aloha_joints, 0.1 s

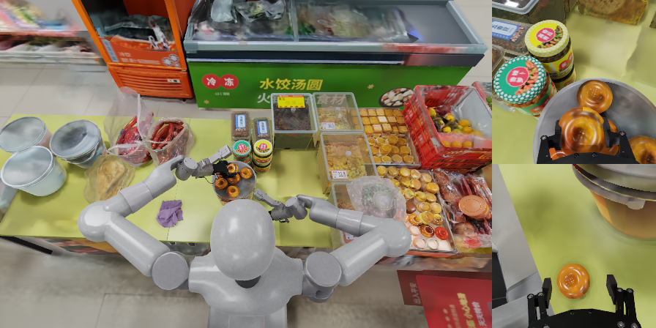R joints 76 58 -107 -118 81 29 8, 297 -21 88, 4 68 -73, 87 -38 -30, 70. L joints -104 57 114 -104 -80 24 -17, 489 92 238, 41 -65 -64, -87 -49 -6, 49. Camera -121 -10 1284, 52 3 -85, 4 -100 -1
[-1.816, 0.997, 1.984, -1.819, -1.398, 0.411, -0.290, 0.70, 1.321, 1.011, -1.862, -2.062, 1.415, 0.506, 0.143, 0.99]

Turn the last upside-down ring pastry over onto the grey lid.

[-1.826, 0.953, 1.981, -1.774, -1.414, 0.456, -0.308, 0.11, 1.310, 0.998, -1.870, -2.090, 1.399, 0.508, 0.084, 1.00]
